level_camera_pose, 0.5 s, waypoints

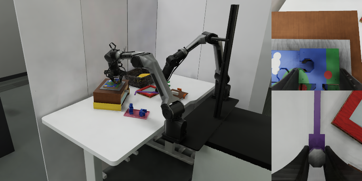R 142 556 1351, -39 92 10, 16 -4 99, 18. L -116 494 1361, 10 84 53, 98 0 -18, 45. Camera 636, 0 38 92, 100 -1 0
R536639588461592510516496599018 L471623590510584553598500482045

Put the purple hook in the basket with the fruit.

R537627607463592511517495598004 L471623590510584553598500482034
